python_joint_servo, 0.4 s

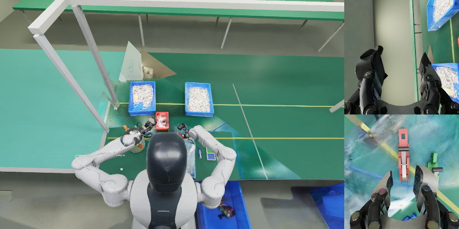R joints -15 -53 -1 -70 -17 -6 46, 533 -169 68, 29 28 -91, 69 -72 0, 36. L joints 25 -30 -8 -107 116 17 -5, 514 101 348, 71 -71 0, 4 4 -100, 57. Camera -108 -20 1408, 55 -1 -84, 2 -100 2
right.servo_j([-0.256, -0.932, -0.026, -1.223, -0.291, -0.105, 0.803])
right.gripper.move(0.036)
left.servo_j([0.441, -0.516, -0.148, -1.876, 2.026, 0.288, -0.084])
left.gripper.move(0.057)

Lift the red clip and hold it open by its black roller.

right.servo_j([-0.266, -0.966, -0.034, -1.173, -0.307, -0.131, 0.778])
right.gripper.move(0.037)
